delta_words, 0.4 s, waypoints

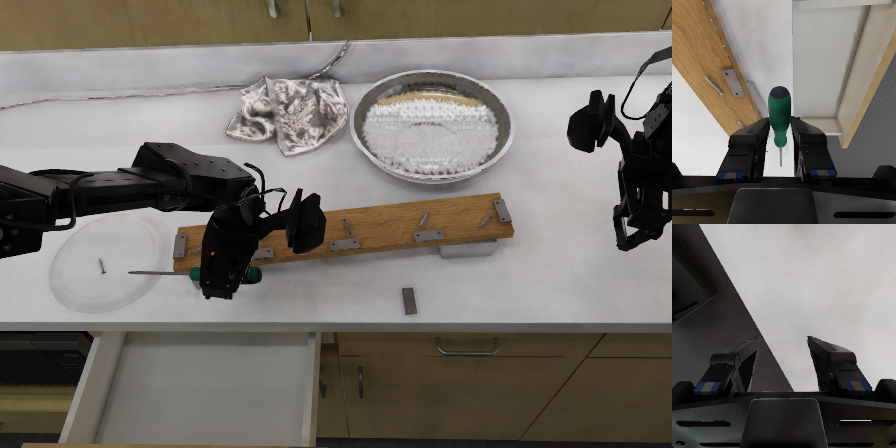R 369 580 430, 0 100 -1, 37 1 93, 62. L -188 598 384, -21 98 7, -10 5 -99, 25. Camera 715, -4 79 61, 100 6 0

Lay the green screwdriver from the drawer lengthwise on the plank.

R right 0 tipaway 0 open 1 L right 80 up 3 away 90 tipaway 3 ccw 6 tipright 1 close 16
